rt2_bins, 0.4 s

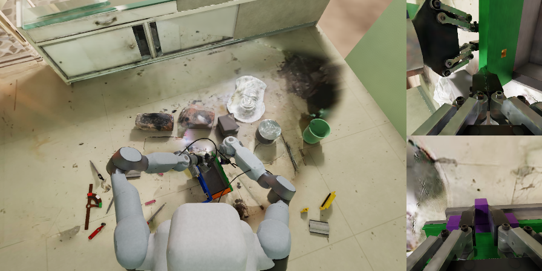R 482 -136 83, -4 6 -100, -91 -42 1, 16. L 495 -81 157, 32 -68 -66, -27 60 -75, 0. Camera 46 15 1509, 41 -2 -91, 0 -100 2

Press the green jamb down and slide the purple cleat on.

0 120 125 128 128 128 128 216 128 128 128 128 128 128 255
